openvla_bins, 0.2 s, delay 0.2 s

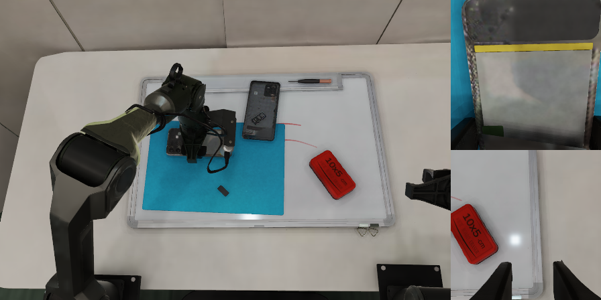R 350 43 632, 1 -22 98, 100 0 -1, 25. L -63 -23 922, 5 38 93, -5 93 -37, 72. Camera 874, -5 -37 -93

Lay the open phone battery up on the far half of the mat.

128 128 128 128 128 128 65 128 128 128 128 128 128 79
